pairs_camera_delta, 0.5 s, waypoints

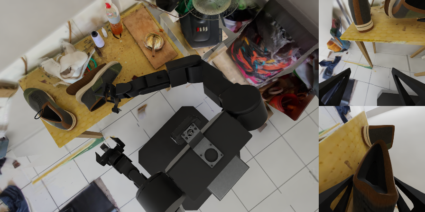R -298 -50 1053, -95 16 26, -30 -29 -91, 84. L -278 203 1066, -68 -40 62, 65 -71 26, 99. Base. Camera 1106, 0 -16 -99

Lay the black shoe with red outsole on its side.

R: position x=-1 y=+1 z=+8 rotation rx=+4.2 ry=-3.7 rz=-1.8 grip=-36 | L: position x=+0 y=+0 z=+0 rotation rx=+0.1 ry=+0.0 rz=+0.1 | base forward=+0 left=+0 turn_left=+0.0
